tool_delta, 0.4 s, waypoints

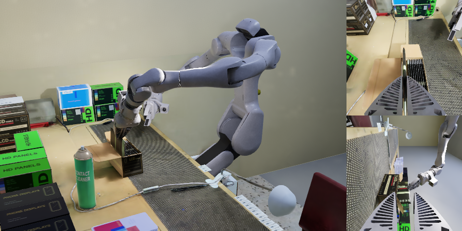R -134 689 1831, -9 0 -100, 0 -100 0, 44. L -229 657 1549, -32 79 52, 88 5 46, 8. Camera 829, 0 34 94, 100 0 0

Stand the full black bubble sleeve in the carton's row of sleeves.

R483500500506496514494 L488500520500494501494
